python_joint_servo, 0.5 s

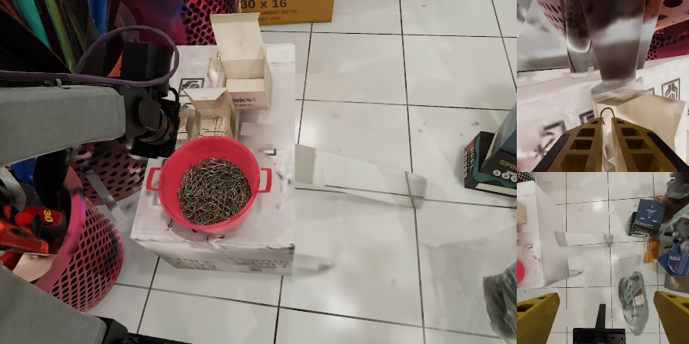R joints -12 77 97 -83 -6 -11, 273 -272 310, 46 1 -89, 1 -100 -1, 94. L joints 0 101 54 -17 -15 -85, 383 275 37, 42 26 -87, 90 -7 42, 8. Camera 65 3 547, 45 14 -88, 15 -99 -8
right.servo_j([-0.218, 1.339, 1.687, -1.454, -0.113, -0.191])
right.gripper.move(0.094)
left.servo_j([0.007, 1.757, 0.939, -0.297, -0.261, -1.489])
left.gripper.move(0.008)

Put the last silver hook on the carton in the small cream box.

left.servo_j([0.004, 1.758, 0.948, -0.298, -0.264, -1.493])
